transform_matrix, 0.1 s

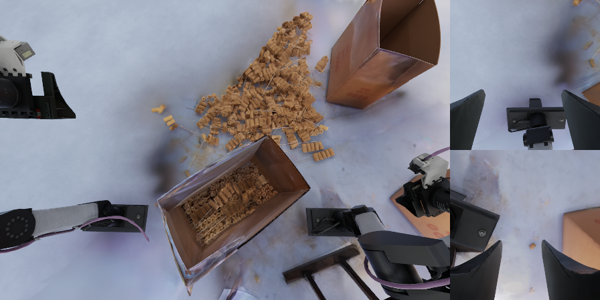R 83 -536 266, 39 7 -92, 45 -88 12, 45. L 272 457 413, 46 -2 -89, -3 -100 0, 87. Camera 53 6 830, 28 1 -96, 2 -100 -1
right matrix: 0.803 0.452 0.389 0.083 0.463 -0.883 0.070 -0.536 0.376 0.124 -0.919 0.266; gripper: 0.045
left matrix: 0.889 -0.027 0.457 0.272 -0.022 -1.000 -0.016 0.457 0.457 0.005 -0.890 0.413; gripper: 0.087

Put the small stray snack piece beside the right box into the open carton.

right matrix: 0.807 0.411 0.424 0.072 0.430 -0.901 0.056 -0.555 0.405 0.137 -0.904 0.254; gripper: 0.046
left matrix: 0.889 -0.027 0.457 0.272 -0.022 -1.000 -0.016 0.457 0.457 0.005 -0.890 0.412
